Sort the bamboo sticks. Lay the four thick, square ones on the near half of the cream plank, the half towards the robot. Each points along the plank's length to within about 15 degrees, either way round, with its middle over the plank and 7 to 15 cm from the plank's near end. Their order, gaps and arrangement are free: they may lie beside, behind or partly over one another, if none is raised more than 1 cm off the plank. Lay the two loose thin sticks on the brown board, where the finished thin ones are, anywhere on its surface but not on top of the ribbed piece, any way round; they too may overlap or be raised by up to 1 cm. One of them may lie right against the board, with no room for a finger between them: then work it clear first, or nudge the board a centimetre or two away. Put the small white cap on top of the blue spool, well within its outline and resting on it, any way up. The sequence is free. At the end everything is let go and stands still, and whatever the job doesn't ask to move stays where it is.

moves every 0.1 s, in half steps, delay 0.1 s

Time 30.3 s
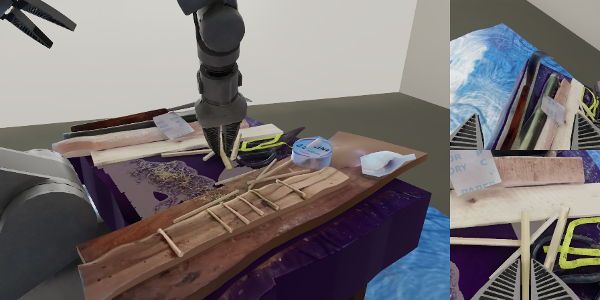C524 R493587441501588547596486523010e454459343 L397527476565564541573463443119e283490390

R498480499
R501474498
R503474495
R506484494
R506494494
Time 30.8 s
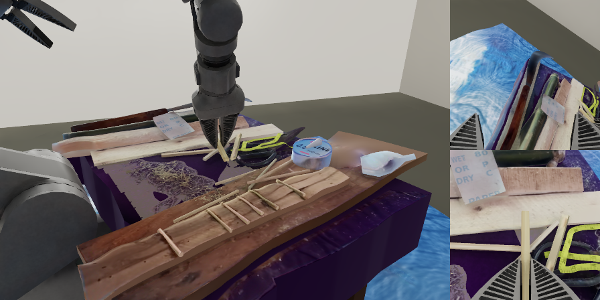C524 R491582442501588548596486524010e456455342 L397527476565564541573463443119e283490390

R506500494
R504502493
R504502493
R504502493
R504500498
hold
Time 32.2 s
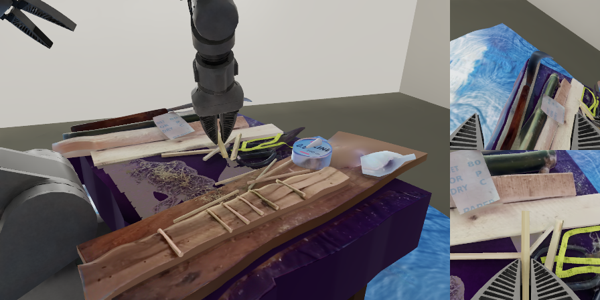C524 R491581446503586551598487517010e457454342 L397527476565564541573463443119e283490390

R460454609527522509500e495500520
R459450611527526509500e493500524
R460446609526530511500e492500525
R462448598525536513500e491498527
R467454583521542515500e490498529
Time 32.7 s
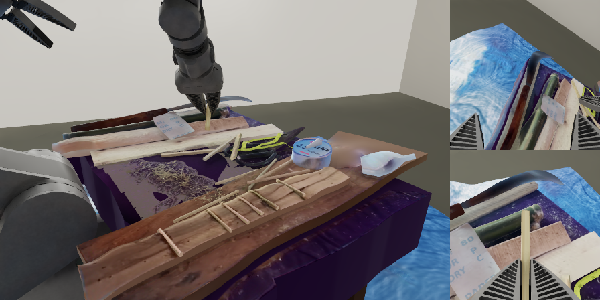C524 R484570470512574567599494490010e455454347 L397527476565564541573463443119e283490390

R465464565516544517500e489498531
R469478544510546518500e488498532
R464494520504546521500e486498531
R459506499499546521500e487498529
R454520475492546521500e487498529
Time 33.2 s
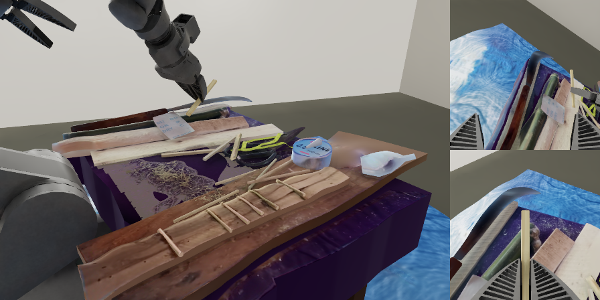C524 R480565479528571565588509453010e453454353 L397527476565564541573463443119e283490390

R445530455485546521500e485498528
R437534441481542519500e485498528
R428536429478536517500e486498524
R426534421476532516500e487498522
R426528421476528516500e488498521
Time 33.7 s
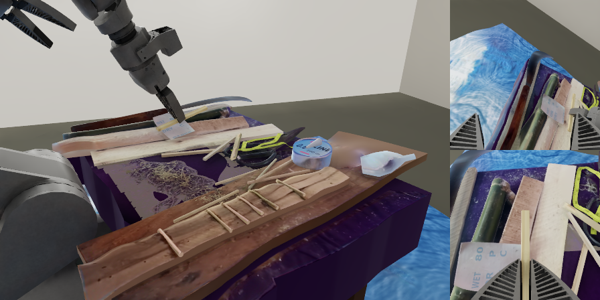C524 R466576461536586536557511419010e449453360 L397527476565564541573463443119e283490390

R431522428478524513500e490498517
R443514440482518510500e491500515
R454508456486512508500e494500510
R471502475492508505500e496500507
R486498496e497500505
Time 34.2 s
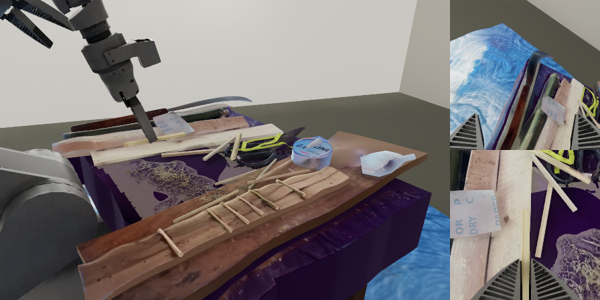C524 R453581444532594515542500409010e447453364 L397527476565564541573463443119e283490390

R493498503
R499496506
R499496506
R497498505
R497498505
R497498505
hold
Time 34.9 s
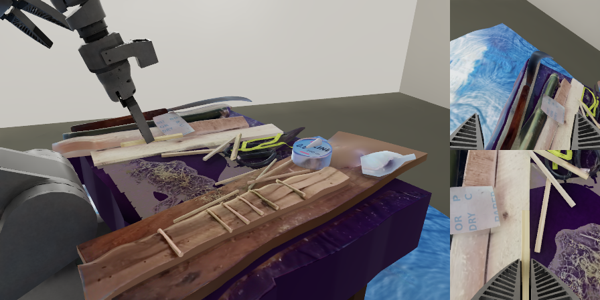C524 R452581444531594514541500409010e447453364 L397527476565564541573463443119e283490390

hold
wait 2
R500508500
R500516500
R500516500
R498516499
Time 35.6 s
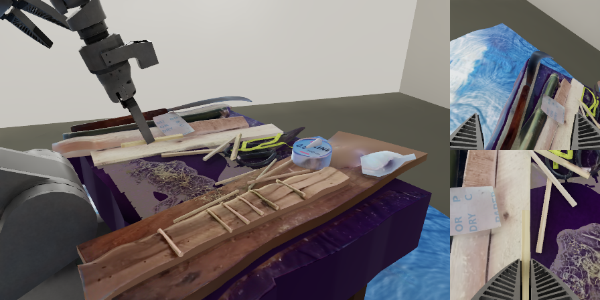C524 R452582444531594514540500408010e446454364 L397527476565564541573463443119e283490390

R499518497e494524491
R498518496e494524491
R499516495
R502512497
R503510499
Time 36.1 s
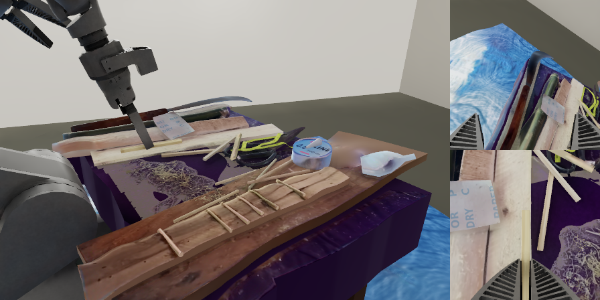C524 R451585444531594514540500408010e445457363 L397527476565564541573463443119e283490390

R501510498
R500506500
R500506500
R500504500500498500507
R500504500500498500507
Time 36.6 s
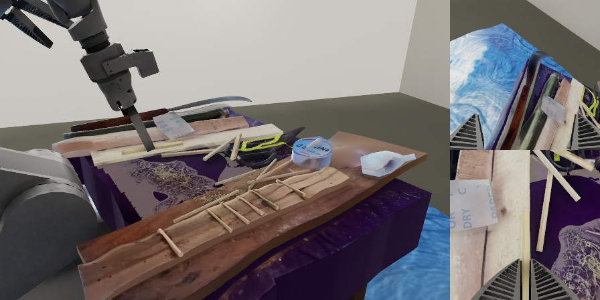C524 R452586444531594514539500408011e445458363 L397527476565564541573463443119e283490390

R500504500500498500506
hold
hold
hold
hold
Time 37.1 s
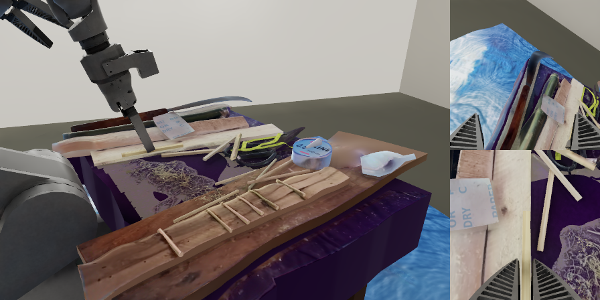C524 R451587444531594514540500408016e445458363 L397527476565564541573463443119e283490390

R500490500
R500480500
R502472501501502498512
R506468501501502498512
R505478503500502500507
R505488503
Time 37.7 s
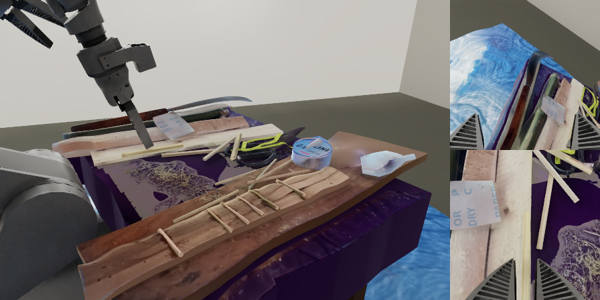C524 R451583444531594514541500409026e446456363 L397527476565564541573463443119e283490390

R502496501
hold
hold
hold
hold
